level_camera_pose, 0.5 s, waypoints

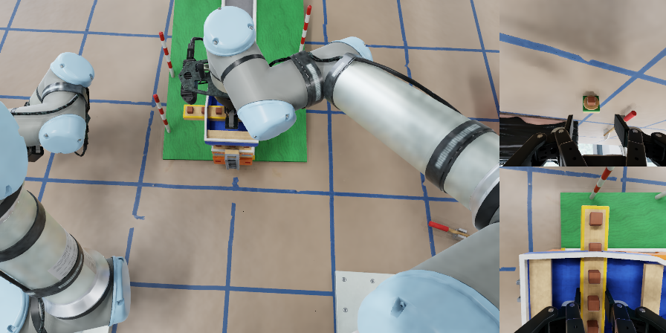R -29 732 441, -2 99 15, 3 -15 99, 32. L -547 833 401, -67 71 -21, 30 0 -95, 59. Camera 900, 1 92 39, 100 -1 0
R493683360498599515503485599032 L363708350433571479530500405059

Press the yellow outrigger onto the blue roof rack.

R493685360499599514503486599000
